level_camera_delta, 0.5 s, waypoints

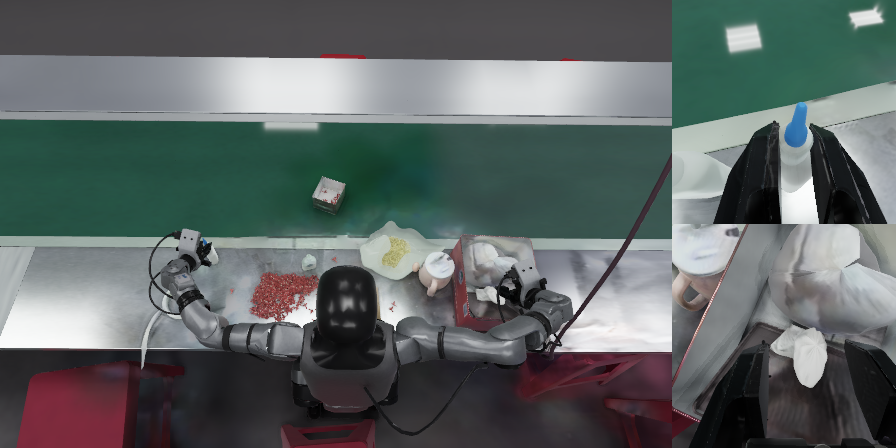R 461 992 353, -21 79 57, 94 1 34, 44. L -369 1066 503, 21 56 80, 97 -1 -24, 16. Camera 1167, 1 88 47, 100 -1 0

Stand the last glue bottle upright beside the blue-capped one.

R500500500500500500501 L500487465499500500530
